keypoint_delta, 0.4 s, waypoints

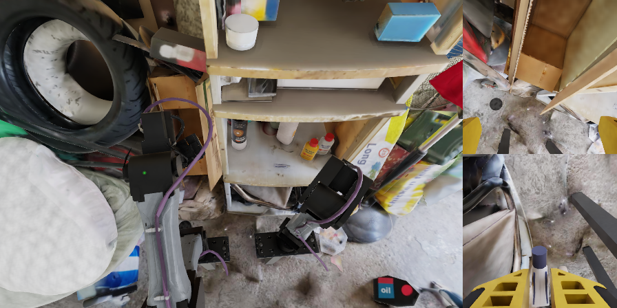R 292 869 289, -9 100 -2, -23 -4 -97, 11. L -152 532 318, -8 79 60, 90 -21 39, 84. Camera 1349, -1 86 51, 100 2 0

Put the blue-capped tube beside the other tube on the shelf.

R453424541506501492510502506 L500500500504499502496501498
